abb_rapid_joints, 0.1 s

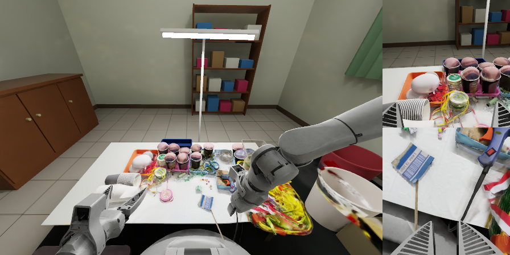R joints 74 -51 -152 -142 142 -13 -49, 329 -156 105, 17 5 -98, 33 -94 1, 31. L joints 125 -16 -7 -163 6 17 -20, 339 257 226, 93 -2 -36, -3 -100 -3, 119. Base. Camera 35 25 673, 86 0 -50, 0 -100 1
T_ROB_R: MoveAbsJ [74.0,-51.3,-151.8,-142.3,141.7,-13.0,-48.8], vmax, fine, tool0;
T_ROB_R: g_MoveTo 30.6;
T_ROB_L: MoveAbsJ [125.1,-16.4,-7.0,-163.4,6.1,16.9,-20.2], vmax, fine, tool0;
T_ROB_L: g_MoveTo 118.9;
Set_base [0.0,0.0,0.0];

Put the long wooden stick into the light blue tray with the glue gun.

T_ROB_R: MoveAbsJ [71.0,-49.2,-153.7,-146.3,139.2,-5.0,-50.3], vmax, fine, tool0;
T_ROB_R: g_MoveTo 31.3;
Set_base [-0.1,-0.2,0.0];
